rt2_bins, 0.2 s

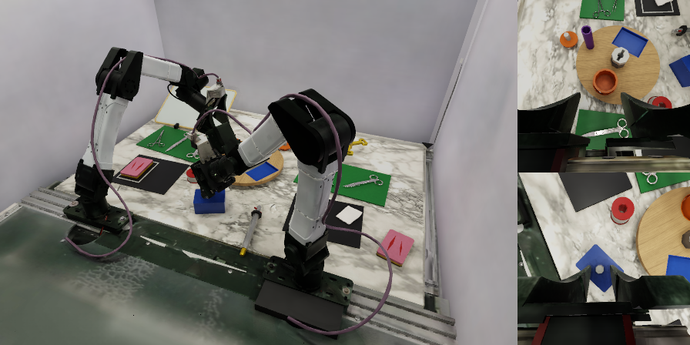R 165 35 65, 27 71 -65, 93 -36 1, 42. L 442 127 101, 3 -86 -51, -100 -3 -1, 87. Camera -473 -370 673, 75 29 -59, 37 -93 0

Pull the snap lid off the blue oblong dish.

0 128 127 126 127 129 128 133 128 128 128 128 128 128 0
